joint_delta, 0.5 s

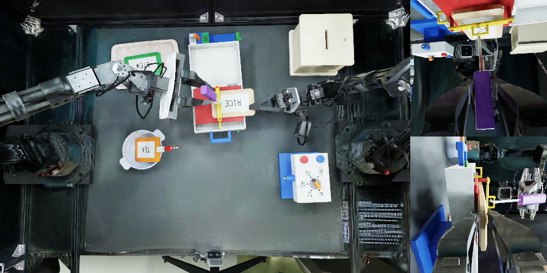R joints -51 24 57 -64 -85 -82, 123 -111 115, -24 97 -2, -1 2 100, 9. L joints 31 -1 28 109 -34 89, 139 12 218, -11 -83 -54, 99 -12 -2, 21. Camera -9 5 871, 7 2 -100, -1 -100 -2

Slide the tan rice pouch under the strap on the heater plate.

R501508497503499503491 L501510494509493494479
